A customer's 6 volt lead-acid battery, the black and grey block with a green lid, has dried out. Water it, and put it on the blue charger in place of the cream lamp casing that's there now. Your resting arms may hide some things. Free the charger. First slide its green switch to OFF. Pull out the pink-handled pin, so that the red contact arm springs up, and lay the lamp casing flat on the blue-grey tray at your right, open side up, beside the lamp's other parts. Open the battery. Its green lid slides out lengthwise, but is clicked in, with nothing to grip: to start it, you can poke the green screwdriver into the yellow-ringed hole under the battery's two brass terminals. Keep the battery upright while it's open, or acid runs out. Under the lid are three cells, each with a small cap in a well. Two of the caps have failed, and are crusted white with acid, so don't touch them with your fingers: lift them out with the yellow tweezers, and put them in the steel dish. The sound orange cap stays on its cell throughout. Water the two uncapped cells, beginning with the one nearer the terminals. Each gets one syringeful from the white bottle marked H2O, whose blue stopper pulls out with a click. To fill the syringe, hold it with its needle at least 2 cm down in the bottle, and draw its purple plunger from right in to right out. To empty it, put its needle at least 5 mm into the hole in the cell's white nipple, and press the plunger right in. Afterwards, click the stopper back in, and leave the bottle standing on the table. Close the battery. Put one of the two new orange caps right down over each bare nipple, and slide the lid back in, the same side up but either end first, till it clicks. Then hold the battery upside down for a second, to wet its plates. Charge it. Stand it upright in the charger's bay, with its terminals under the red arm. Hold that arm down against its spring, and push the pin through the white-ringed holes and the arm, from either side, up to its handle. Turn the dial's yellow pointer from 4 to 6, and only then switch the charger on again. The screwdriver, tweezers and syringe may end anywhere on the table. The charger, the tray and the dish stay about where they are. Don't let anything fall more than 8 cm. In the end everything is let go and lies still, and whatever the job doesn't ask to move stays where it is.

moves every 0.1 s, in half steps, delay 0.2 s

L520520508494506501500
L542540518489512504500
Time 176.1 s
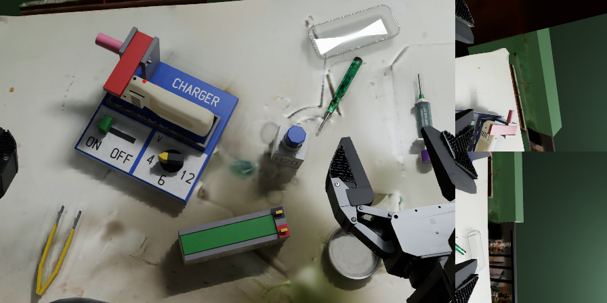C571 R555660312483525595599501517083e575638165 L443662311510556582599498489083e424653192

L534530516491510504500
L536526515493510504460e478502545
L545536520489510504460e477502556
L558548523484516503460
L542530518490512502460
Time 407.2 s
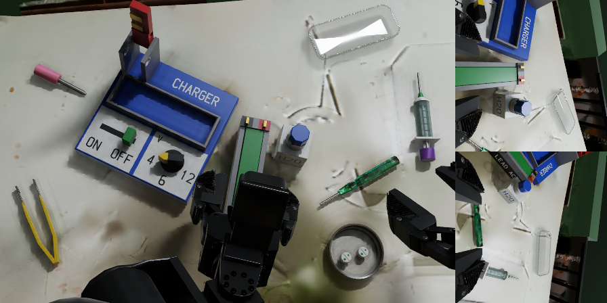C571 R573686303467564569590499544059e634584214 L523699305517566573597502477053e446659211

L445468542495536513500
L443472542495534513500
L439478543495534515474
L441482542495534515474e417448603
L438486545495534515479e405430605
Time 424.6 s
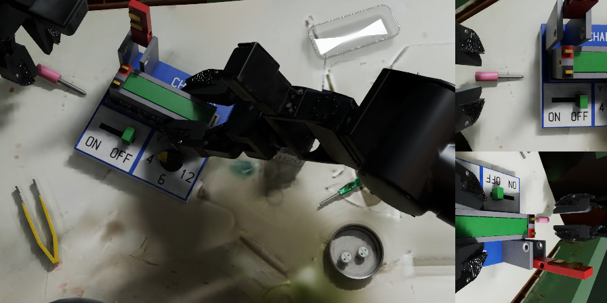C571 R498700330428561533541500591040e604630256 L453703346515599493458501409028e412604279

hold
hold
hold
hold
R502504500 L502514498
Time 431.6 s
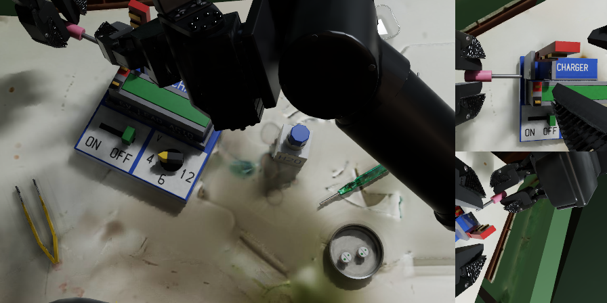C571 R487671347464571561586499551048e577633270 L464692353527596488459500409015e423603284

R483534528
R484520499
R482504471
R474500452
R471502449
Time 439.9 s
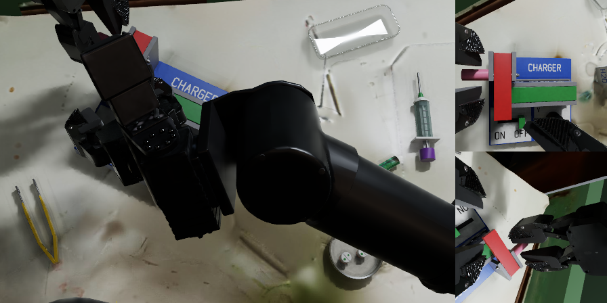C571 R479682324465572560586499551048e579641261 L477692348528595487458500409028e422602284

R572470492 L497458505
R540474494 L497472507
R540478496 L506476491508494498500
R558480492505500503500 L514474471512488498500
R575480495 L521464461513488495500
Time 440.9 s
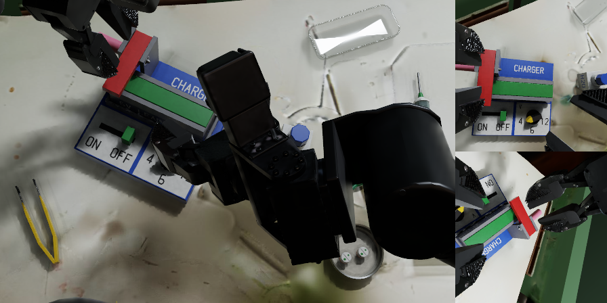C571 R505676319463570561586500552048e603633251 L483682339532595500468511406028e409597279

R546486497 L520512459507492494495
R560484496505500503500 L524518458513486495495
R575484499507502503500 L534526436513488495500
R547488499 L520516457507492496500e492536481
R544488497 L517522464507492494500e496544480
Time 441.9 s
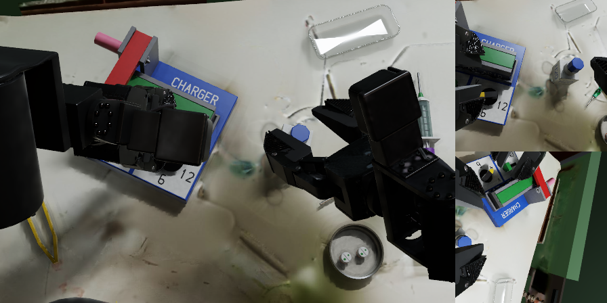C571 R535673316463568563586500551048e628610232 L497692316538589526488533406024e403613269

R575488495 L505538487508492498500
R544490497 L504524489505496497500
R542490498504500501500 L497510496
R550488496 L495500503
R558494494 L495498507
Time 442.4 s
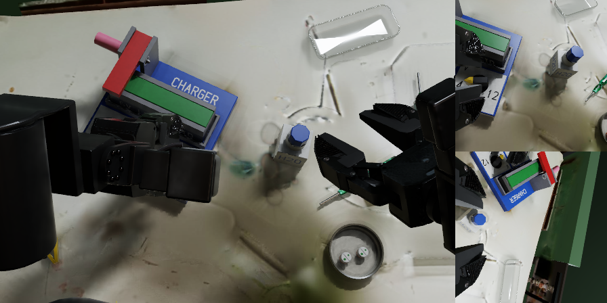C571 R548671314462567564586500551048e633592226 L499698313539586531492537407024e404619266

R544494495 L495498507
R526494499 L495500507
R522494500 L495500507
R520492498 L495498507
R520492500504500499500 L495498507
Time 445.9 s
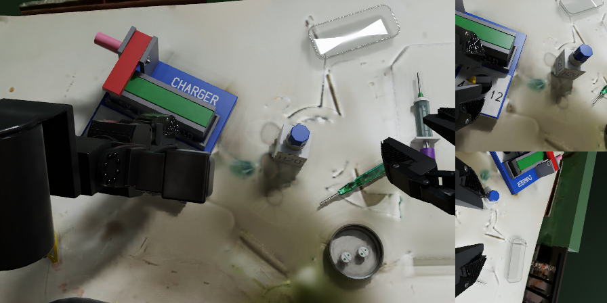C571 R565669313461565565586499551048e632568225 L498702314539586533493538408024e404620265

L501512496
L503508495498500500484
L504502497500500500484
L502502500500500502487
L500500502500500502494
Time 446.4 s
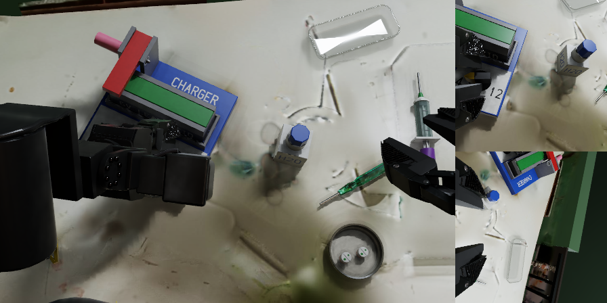C571 R565669313461565565586499551048e632568225 L498704313539586532493537408018e404621265

L500500502500500500494
L500500502500500500494
L500502502497492496490
L500502502493484493490
L500500502490476490490
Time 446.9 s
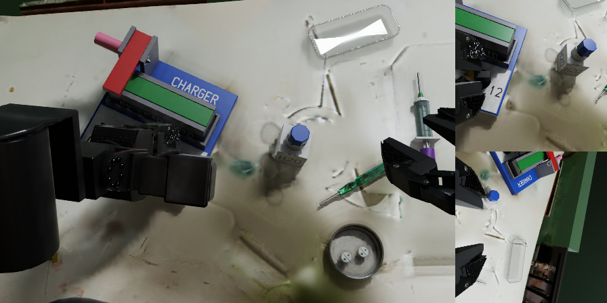C571 R565669313461565565586499551048e632568225 L498704313539587532494537407015e405622265

L500500502488470490490
L500502502485468489490
L500502502485466487490
L500502502485466487490
L500502502485466489490
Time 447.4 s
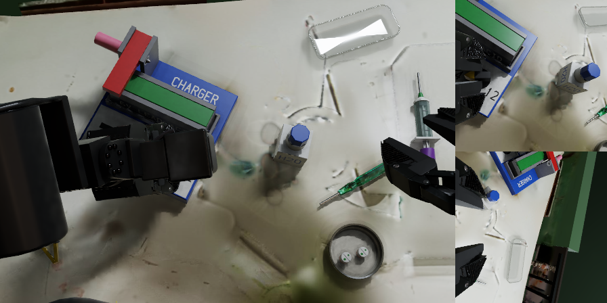C571 R565669313461565565586499551048e632568225 L498704313539586532518527405013e407629260

L500502502485466489504
L500502502485466487500
L500502502485466487500
L500502502485466487500
L500500502485466487500
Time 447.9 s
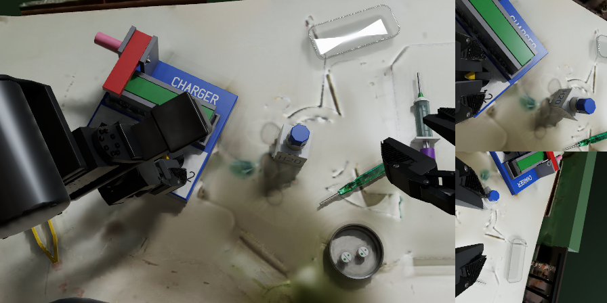C571 R565669313461565565586499551048e632568225 L498704313538587532547512413012e412639253

L500500502485466487500e527528474
L500500502485466487500e528524476
L500500502485468487500
L500500502487466486500
L500500502485466487500
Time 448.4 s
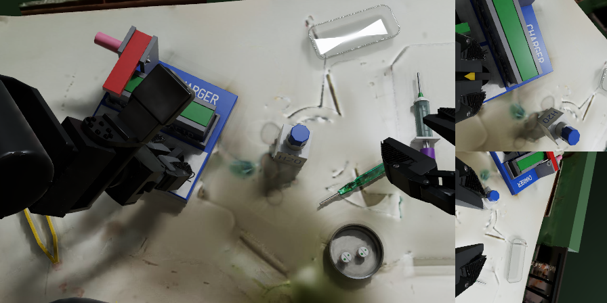C571 R565669313461565565586499551048e632568225 L498704313538587532571496429011e420647245

L500500502485466487500e532520475
L500500502485466487500e522514479
L500500502487472488500
L500500502490478490500
L500500502494488493514
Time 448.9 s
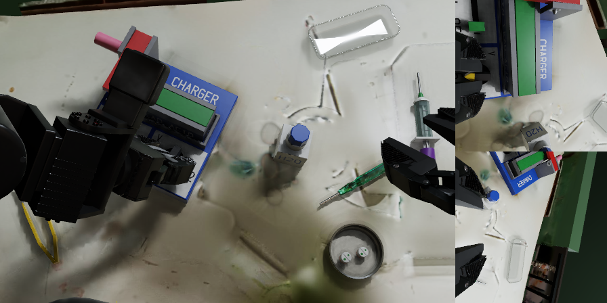C571 R565669313461565565586499551048e632568225 L499704313538587533586480453013e429653238

L500500502497494496507e492498502
L500500502500498500505e489496504
hold
L504498501
L505498503
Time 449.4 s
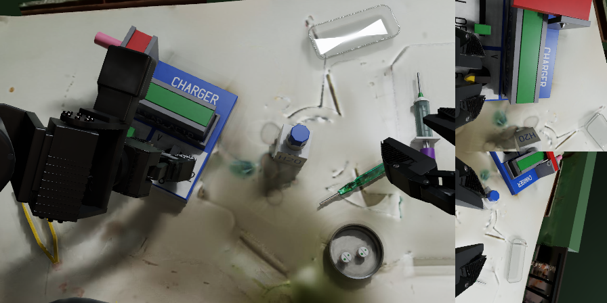C571 R565669313461565565586499551048e632568225 L498705313538587533589476461020e431654236

L502498502
L504498501
L504498501
L504498501
L504498501
L504498501
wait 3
L500480500
L500460500502500502500
L480452514513500505500
L460454526522500510500e442484504
L446476527521498514500e419478502
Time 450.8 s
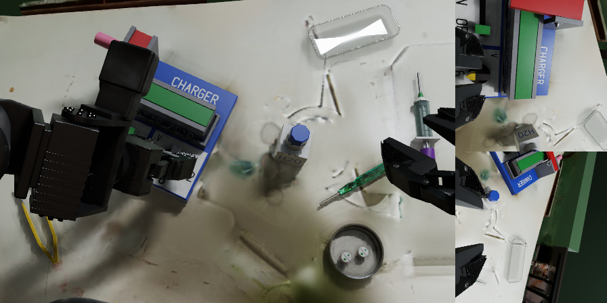C571 R565669313461565565586499551048e632568225 L498700314537586534589478460020e431654237

L455494519517500513500
L470500512514502509500
L474500511512500508500
L481502506507500505500e460482502
L486508503505500503500e460480504
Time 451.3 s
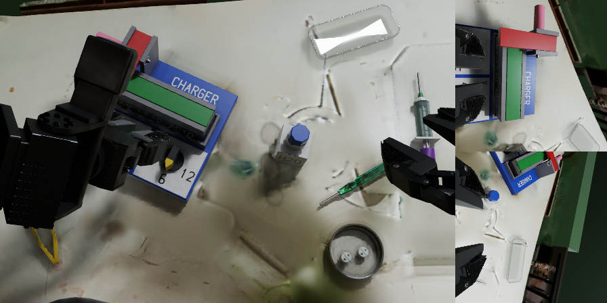C571 R565669313461565565586499551048e632568225 L488696320529583548591493459020e420651237

L488510502505502505500
L492510502505502505500
L493508504505500503500
L492510502505500503500
L494510499
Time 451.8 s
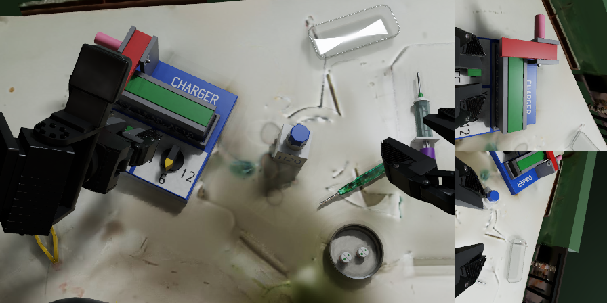C571 R565669313461565565586499551048e632568225 L485697321526581552591497458020e414648237

L495506497
L498502498
hold
hold
hold
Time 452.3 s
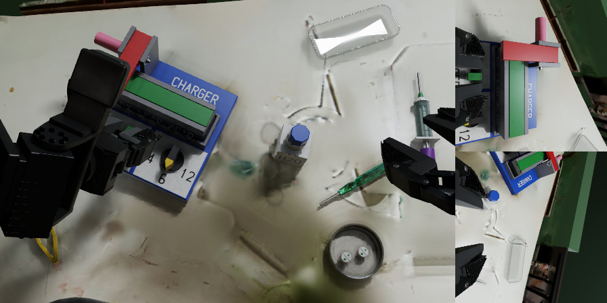C571 R565669313461565565586499551048e632568225 L484699321525581553591499458020e412648236

L500516498502500502500
L502528498
L501534494
L497534496
L480522504
L471510508
L470502512
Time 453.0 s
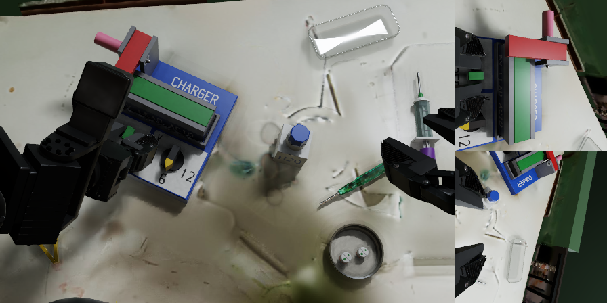C571 R565669313461565565586499551048e632568225 L484705321525580554591500458020e412648234

L471500516
L473498516
L473498516
L476498513
L480498512
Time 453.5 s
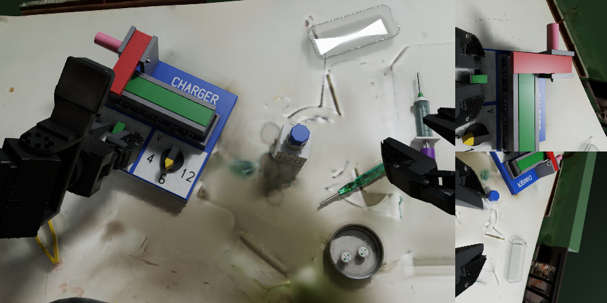C571 R565669313461565565586499551048e632568225 L480706323526581553591499458020e408646234

L480498512
L480498512
L478498513
L484498509
L489498506
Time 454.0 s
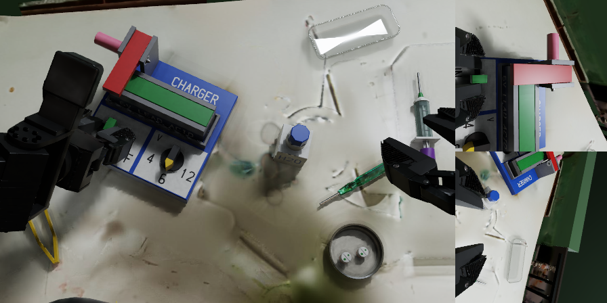C571 R565669313461565565586499551048e632568225 L477705324526581553591499457020e407645235

L493498506
L493498506
L493498506
L493498506
L493498506
L493500506
L495500505
L496500503
hold
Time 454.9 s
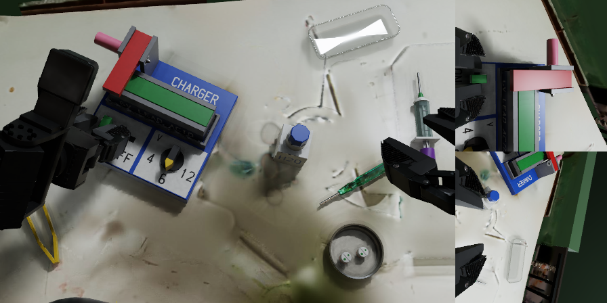C571 R565669313461565565586499551048e632568225 L475705325525581554591500458020e406645235

hold
L502476500
L504454497
L486432493
L468422484
L450440475
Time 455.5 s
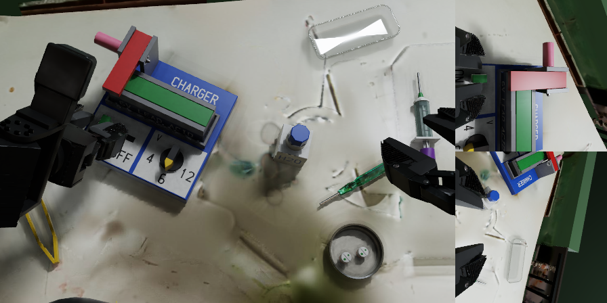C571 R565669313461565565586499551048e632568225 L474700324524581554591500458020e405644235

L445458472
L445472470
L445474470
L441476469
L441478471
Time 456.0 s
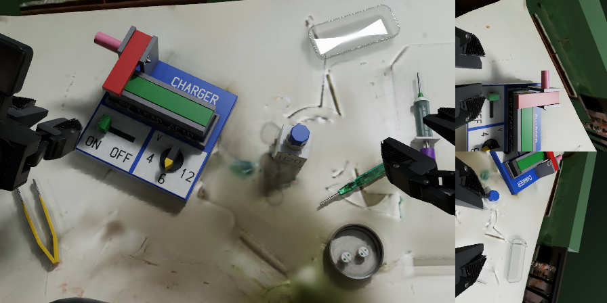C571 R565669313461565565586499551048e632568225 L461687320524580555591501459020e395637230

L445480472
L452482473
L458486476
L467490478
L480494484
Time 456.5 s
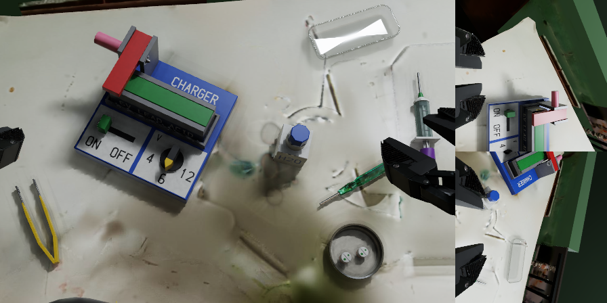C571 R565669313461565565586499551048e632568225 L446682314524580555591501459020e384627221

L485494487
L489494488
L489494488
L493496487
L494496489
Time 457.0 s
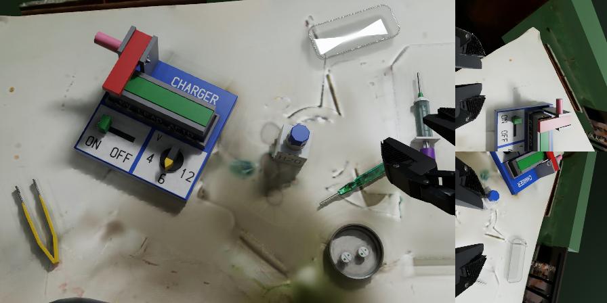C571 R565669313461565565586499551048e632568225 L440679312524580555591501459020e380621216

L494496489
L494496491
L496496491
L501498494
L503502495
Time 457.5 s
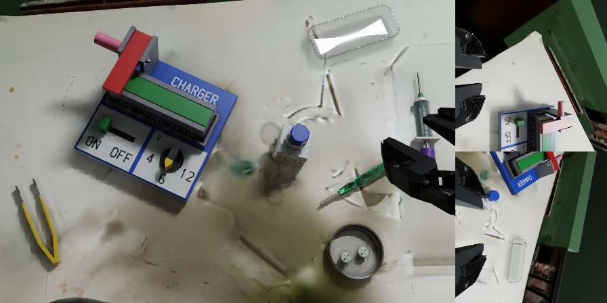C571 R565669313461565565586499551048e632568225 L437678311524580554591501459020e379619213

L505502495
L505502495
L505502495
L505502495
L505502495
L505502495
L505502495
L505502495
L504502497
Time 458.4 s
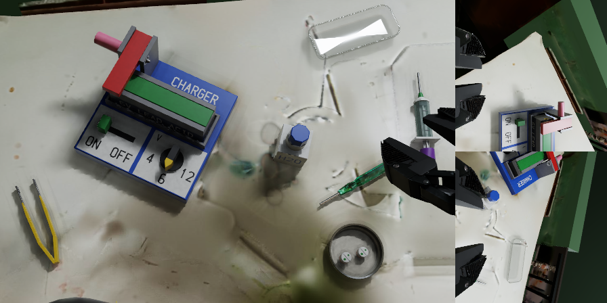C571 R565669313461565565586499551048e632568225 L437678310524580554591501459020e378618213

hold
hold
hold
hold
hold
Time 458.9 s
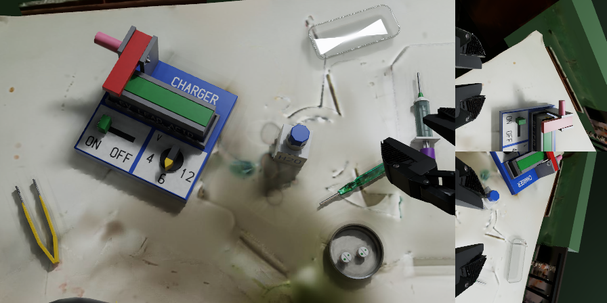C571 R565669313461565565586499551048e632568225 L437678310525580554591500458020e378618213

hold
hold
hold
hold
hold
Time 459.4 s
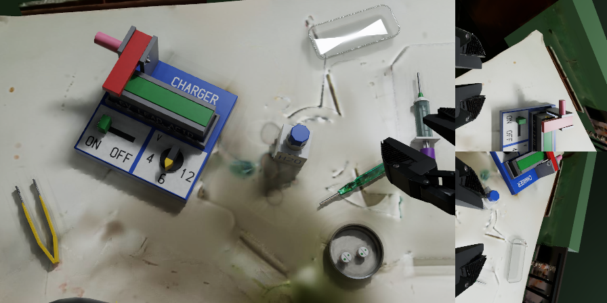C571 R565669313461565565586499551048e632568225 L438678310525581554591500458020e378618213

hold
hold
hold
hold
hold
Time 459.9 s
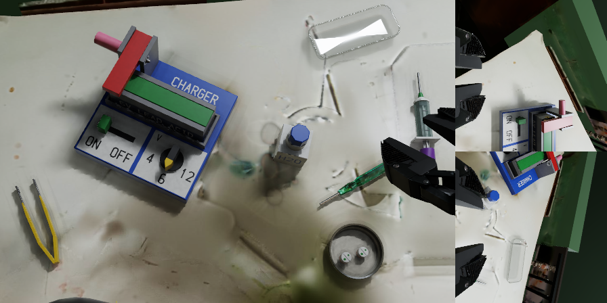C571 R565669313461565565586499551048e632568225 L438678310525580554591500458020e378618213

done
